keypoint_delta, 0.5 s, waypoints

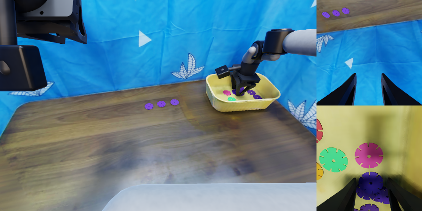R 324 414 490, 0 100 1, -3 -1 100, 42. L -139 104 255, 0 80 60, -100 0 -1, 33. Base. Camera 429, 0 72 70, 100 0 0

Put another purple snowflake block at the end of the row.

R496500501500500504501500494 L501500500494500500503501500 B500500500
